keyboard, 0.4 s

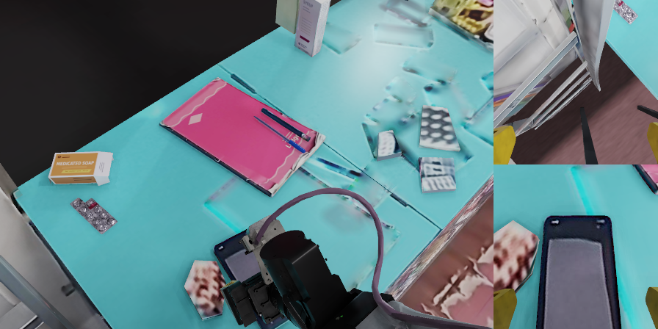R 25 643 291, -36 69 63, 86 -3 52, 93. L -397 391 179, -2 90 43, 100 -1 6, 94. Camera 698, 0 79 61, 100 0 0

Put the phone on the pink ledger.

R> f17
